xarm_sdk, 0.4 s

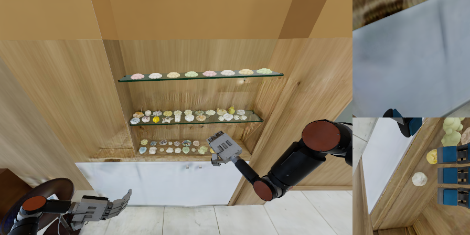R 606 -229 128, 29 -32 -90, -93 14 -34, 39, tips -99 -62 138, -101 -114 137, -76 -131 134, -50 -148 131. L 462 429 -75, 89 27 -37, 28 -96 -4, 145, tips -105 36 147, -157 205 127, -127 222 126, -95 235 127. Base. Camera 122 1 691, 85 1 -53, 1 -100 -1
right.set_servo_cartesian([606.4, -228.9, 128.2, -159.3, -14.7, -103.8])
right.set_gripper_position(235)
right.move_thumb(-99.3, -62.5, 137.8)
right.move_index(-101.1, -114.1, 136.8)
right.move_middle(-75.6, -131.3, 133.9)
right.move_ring(-49.6, -147.6, 130.7)
left.set_servo_cartesian([462.1, 429.0, -74.6, -174.1, -68.2, 10.6])
left.set_gripper_position(848)
left.move_thumb(-104.6, 35.7, 147.0)
left.move_index(-157.2, 205.1, 126.7)
left.move_middle(-126.9, 221.6, 126.1)
left.move_ring(-94.8, 234.9, 126.7)
base.move(0.0, 0.0, 0.0)

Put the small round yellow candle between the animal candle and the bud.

right.set_servo_cartesian([544.5, -291.7, 139.5, -159.3, -14.7, -103.8])
right.set_gripper_position(247)
right.move_thumb(-98.8, -62.6, 137.7)
right.move_index(-100.7, -113.5, 136.5)
right.move_middle(-75.8, -131.6, 134.0)
right.move_ring(-49.7, -147.8, 130.8)
left.set_servo_cartesian([462.0, 429.0, -74.6, -174.1, -68.2, 10.6])
left.set_gripper_position(847)
left.move_thumb(-104.6, 35.6, 147.0)
left.move_index(-157.0, 204.8, 126.9)
left.move_middle(-126.8, 221.5, 126.2)
left.move_ring(-94.7, 234.7, 126.8)
